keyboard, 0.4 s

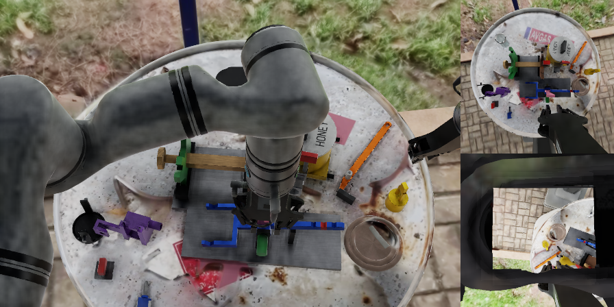R 272 678 401, -10 96 25, -96 -3 -27, 18. L 48 699 303, 1 100 1, 100 -1 -9, 24. Camera 846, 0 86 51, 100 0 0

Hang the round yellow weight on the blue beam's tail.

R> f18 w7 e3 l1
